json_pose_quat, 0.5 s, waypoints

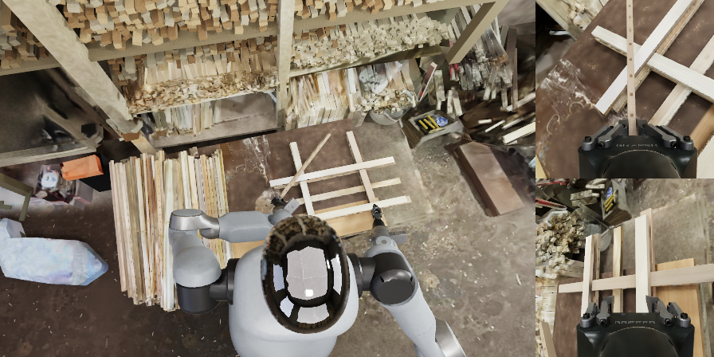R 293 -416 140, 66 -20 -73, -75 -12 -65, 48. L 381 -12 103, 57 -6 -82, -60 -72 -37, 12. Camera -37 49 1579, 33 0 -94, -5 -100 -1
{"right": {"position": [0.293, -0.416, 0.140], "rotation": [0.164, -0.672, 0.642, -0.331], "gripper": 0.048}, "left": {"position": [0.381, -0.012, 0.103], "rotation": [0.088, -0.880, 0.367, -0.287], "gripper": 0.012}}

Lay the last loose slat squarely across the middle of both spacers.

{"right": {"position": [0.292, -0.419, 0.140], "rotation": [0.162, -0.673, 0.641, -0.332]}, "left": {"position": [0.395, -0.157, 0.100], "rotation": [0.104, -0.702, 0.606, -0.359], "gripper": 0.000}}
